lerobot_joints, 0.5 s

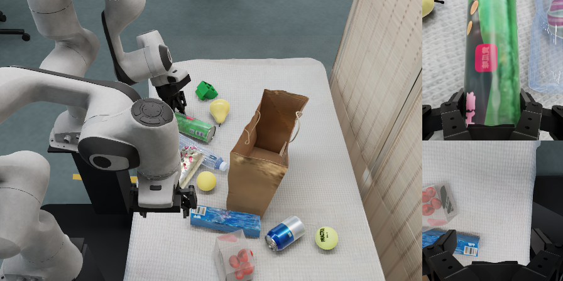R joints -1 -40 1 -154 0 114 45, 329 -247 289, -2 -1 -100, -100 -1 2, 85. L joints -15 0 27 -167 -91 156 79, 309 292 36, 29 -35 -89, -44 -88 21, 54. Camera 444 -735 1108, -1 66 -75, 100 2 0
{"right_j1.pos": -0.6, "right_j2.pos": -39.7, "right_j3.pos": 1.0, "right_j4.pos": -154.3, "right_j5.pos": 0.3, "right_j6.pos": 113.7, "right_j7.pos": 44.6, "right_grip.pos": 100, "left_j1.pos": -15.3, "left_j2.pos": -0.2, "left_j3.pos": 27.4, "left_j4.pos": -166.9, "left_j5.pos": -90.6, "left_j6.pos": 156.0, "left_j7.pos": 78.5, "left_grip.pos": 64}

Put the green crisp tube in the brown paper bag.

{"right_j1.pos": -0.6, "right_j2.pos": -39.7, "right_j3.pos": 1.0, "right_j4.pos": -154.3, "right_j5.pos": 0.3, "right_j6.pos": 113.7, "right_j7.pos": 44.6, "right_grip.pos": 100, "left_j1.pos": -11.2, "left_j2.pos": -4.1, "left_j3.pos": 30.3, "left_j4.pos": -167.9, "left_j5.pos": -70.0, "left_j6.pos": 153.3, "left_j7.pos": 73.2, "left_grip.pos": 41}
